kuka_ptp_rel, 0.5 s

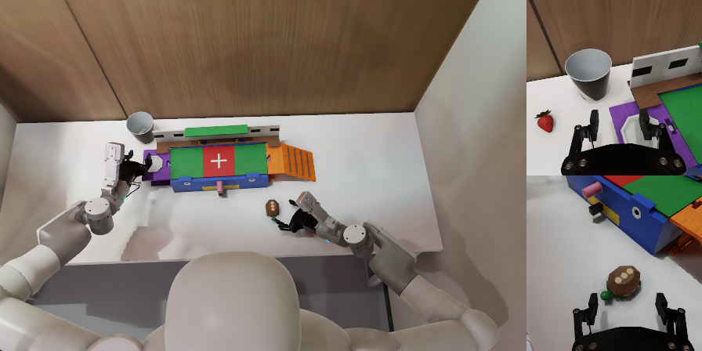R joints 22 66 -49 -110 51 16 13, 434 -124 50, 53 68 -50, 79 -61 0, 70. L joints -97 66 128 -97 -97 -9 14, 597 317 127, 89 -20 -41, -22 -98 0, 49. Camera 1 -25 1228, 43 -2 -90, -3 -100 1

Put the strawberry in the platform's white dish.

R: GRIP(69.7)
L: PTP_REL {A1 9.22, A2 -12.46, A3 -5.89, A4 16.20, A5 -19.69, A6 1.38, A7 18.04}
L: GRIP(50.2)
